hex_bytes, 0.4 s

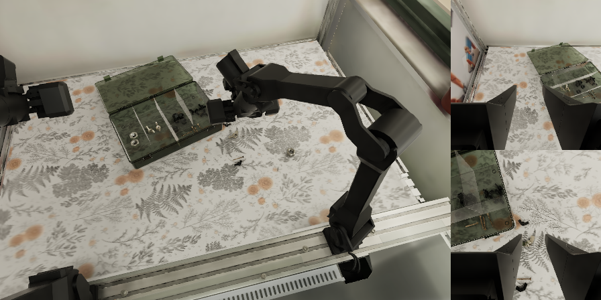R 32 625 516, -16 89 43, 97 5 25, 31. L -392 434 392, -16 67 73, 98 1 21, 35. Camera 716, 0 84 54, 100 0 0

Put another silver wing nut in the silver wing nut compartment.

4D2C317726527C5A7EA24800800800800800800978
